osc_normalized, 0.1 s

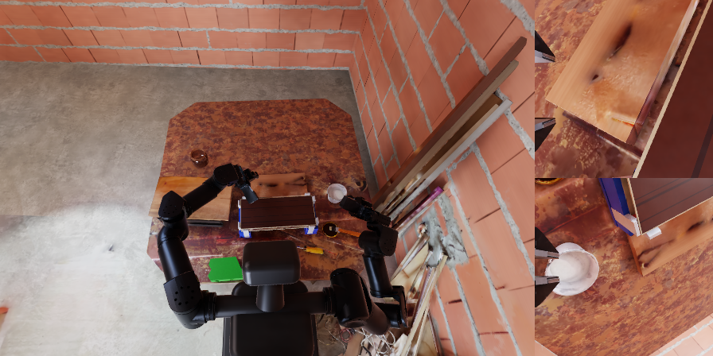R 434 -365 172, 68 25 -69, 71 -47 53, 17. L 618 69 82, 42 -26 -87, -31 86 -41, 53. Camera -90 4 1328, 49 -1 -87, -4 -100 -1

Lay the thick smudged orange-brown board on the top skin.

[0.000, 0.000, 0.000, 0.000, 0.000, 0.000, 0.66, 0.000, -0.001, -0.008, 0.012, -0.001, -0.007, -0.02]
